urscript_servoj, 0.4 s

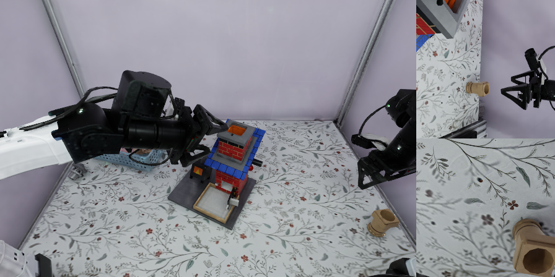R joints -5 80 77 -84 -5 -25, 230 -404 196, 6 8 -100, 35 -94 -5, 89. L joints -60 82 82 -27 2 -78, 215 13 345, 43 -79 -45, 3 -48 88, 74. Camera -184 17 678, 77 1 -64, 1 -100 -1
servoj([-0.0889, 1.3954, 1.3358, -1.4694, -0.0813, -0.4391]) # right
rq_move(12) # right
servoj([-1.0425, 1.4351, 1.4304, -0.4679, 0.0375, -1.3690]) # left
rq_move(54) # left

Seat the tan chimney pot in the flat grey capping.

servoj([-0.2516, 1.3559, 1.1929, -1.3533, -0.0163, -0.4971]) # right
servoj([-1.0252, 1.4762, 1.5162, -0.4980, 0.0620, -1.4172]) # left
